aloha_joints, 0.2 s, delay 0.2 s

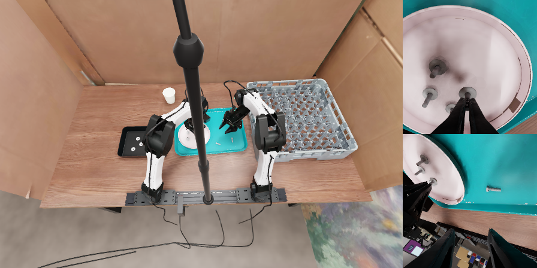R joints 9 113 89 -78 -37 24, 318 -101 123, -23 56 -80, -40 -80 -45, 33. L joints -31 119 91 -61 2 14, 341 46 59, 0 -4 -100, -69 -72 3, 3. Camera -187 10 989, 49 0 -87, -2 -100 -2
[-0.541, 2.076, 1.591, -1.068, 0.033, 0.238, 0.03, 0.154, 1.978, 1.553, -1.367, -0.643, 0.417, 0.37]

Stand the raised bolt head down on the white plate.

[-0.530, 2.102, 1.558, -1.021, 0.004, 0.221, 0.00, 0.177, 1.950, 1.517, -1.341, -0.578, 0.270, 0.38]
